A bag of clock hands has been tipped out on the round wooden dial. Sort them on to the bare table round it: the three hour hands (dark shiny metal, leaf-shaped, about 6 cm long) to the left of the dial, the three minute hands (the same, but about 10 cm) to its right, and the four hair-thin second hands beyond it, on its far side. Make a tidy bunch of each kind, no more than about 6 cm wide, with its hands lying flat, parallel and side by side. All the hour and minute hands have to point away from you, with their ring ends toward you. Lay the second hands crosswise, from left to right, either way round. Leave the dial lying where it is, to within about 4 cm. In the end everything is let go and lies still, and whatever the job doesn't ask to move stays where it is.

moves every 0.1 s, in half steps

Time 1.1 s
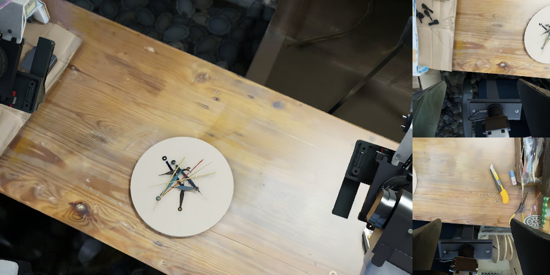C570 R563700300516588545594500466087 L433699346516587546594501467087

R500500500492460477460
R500500500484418457460
R500500500478384438460
R504494499478368427468
R508486497479362423477
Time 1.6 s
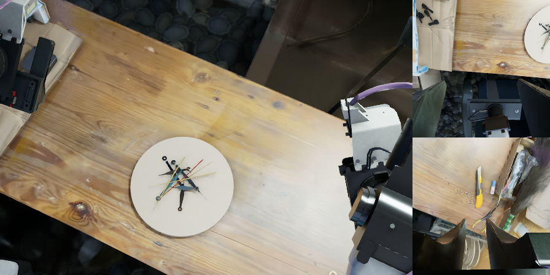C570 R562702300514589543595476520021 L433699346516587546594501467087

R510484498480358420492
R483498506481386437500
R456512514481414454500
R454514514485446471500
R452518515487460477500
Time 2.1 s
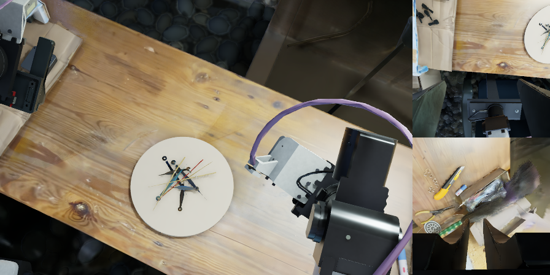C570 R554705301512590541553459574017 L433699346516587546594501467087

R445520513488466479500
R451518511492472484500
R450518509492474484500
R445522511492472484500
R450518509493476488500
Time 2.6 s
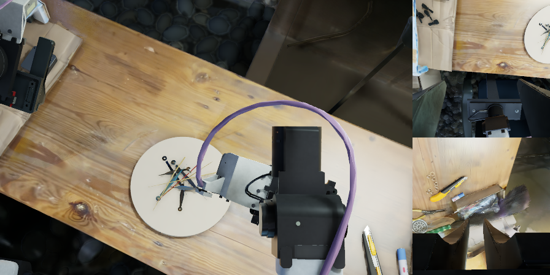C570 R541711303511593535530463588017 L433699346516587546594501467087

R451522511493476488500
R444528516491472486500
R448528515490474489500
R447532517490474489500
R443534518490470489500
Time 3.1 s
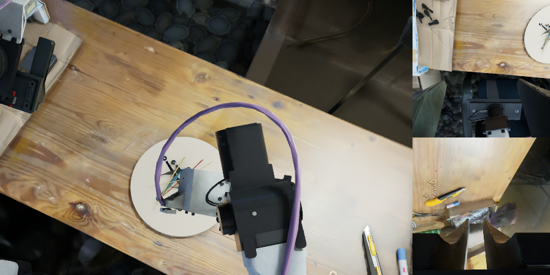C570 R530717305510595530511469594017 L433699346516587546594501467087

R449530516490472491500
R446534515488470491500
R438536518490468491500
R444534516490472491500
R444538516488470491500
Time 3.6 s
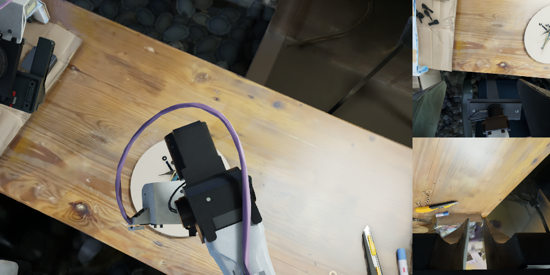C570 R517724308509597524490477597017 L433699346516587546594501467087

R440540517488466491500
R446536515491470493500
R443540514489466493500
R437544514490464495500
R443540512490468497500
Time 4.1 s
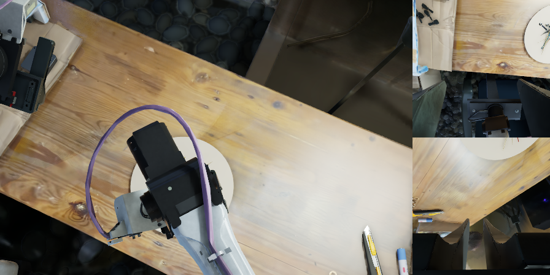C570 R506731311509598520469484594017 L433699346516587546594501467087

R440546511488466496500
R435548513487462498500
R438544510487466500500
R436546510487464500500
R432548512488462502500
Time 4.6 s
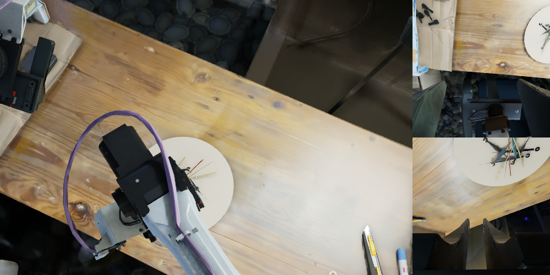C570 R496740313509599514450492587017 L433699346516587546594501467087

R438542512489464504500
R436548510489462504500
R433550514489460506500
R438546510489464504500
R443556508487462505500
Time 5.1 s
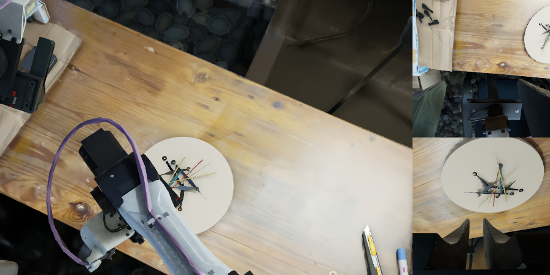C570 R487751315507600507433499574017 L433699346516587546594501467087

R442558510490460508500
R448552508490464508500
R461556497487462505500
R471556496487462505500
R476556494487464505500
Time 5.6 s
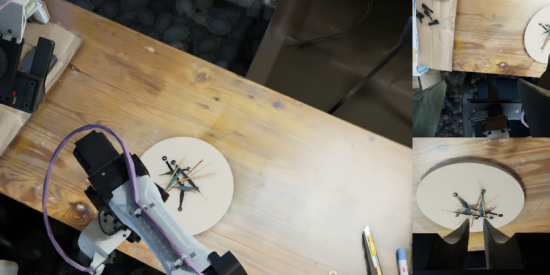C570 R480761317503600504419500558017 L433699346516587546594501467087

R482544492488472502500
R487538492492482503500
R490532495495490504500
R494532494494494502500
R494530494494496502500
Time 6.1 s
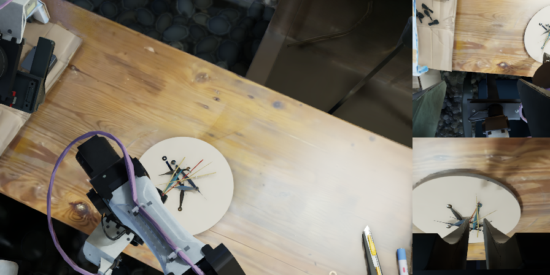C570 R478766317502600501414501551017 L433699346516587546594501467087

R494530494494496502500
R495530493
R496530495
R496526495
R496520495
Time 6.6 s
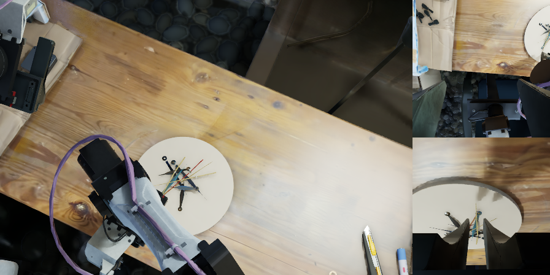C570 R478769317502600501414501550017 L433699346516587546594501467087

R495516493
R494514496
R496514495
R496510495
R497506497
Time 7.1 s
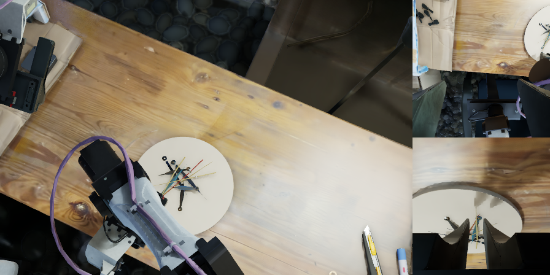C570 R478771316501600499413501550017 L433699346516587546594501467087

hold
hold
hold
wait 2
R494502496502498499500
R488506491502496499500
